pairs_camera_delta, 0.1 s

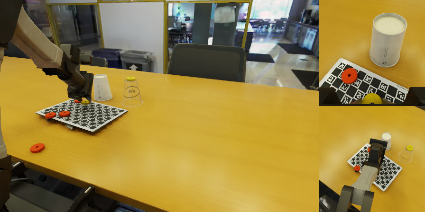R -307 -24 794, -2 22 98, 100 3 2, 35. Camera 377, 0 -89 -45

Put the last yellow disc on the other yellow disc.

position x=+60 y=-79 z=-8 rotation rx=+3.2 ry=+6.0 rz=+1.4 grip=-3
